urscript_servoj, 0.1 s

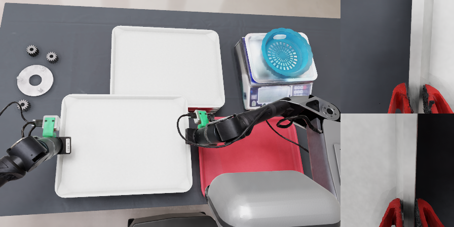R joints 30 163 -54 -21 -81 113, 320 18 160, 8 27 -96, -3 -96 -27, 8. L joints -29 93 -49 21 68 -47, 331 455 159, 27 -1 -96, -2 -100 0, 10. Camera 183 206 1010, 27 -14 -95, -7 -99 13
servoj([0.5269, 2.8381, -0.9349, -0.3718, -1.4114, 1.9671]) # right
rq_move(235) # right
servoj([-0.5095, 1.6195, -0.8563, 0.3695, 1.1936, -0.8118]) # left
rq_move(230) # left

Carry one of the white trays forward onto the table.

servoj([0.5057, 2.8682, -0.9094, -0.3990, -1.4350, 2.0135]) # right
rq_move(255) # right
servoj([-0.4851, 1.5640, -0.8337, 0.3763, 1.1704, -0.7846]) # left
rq_move(255) # left
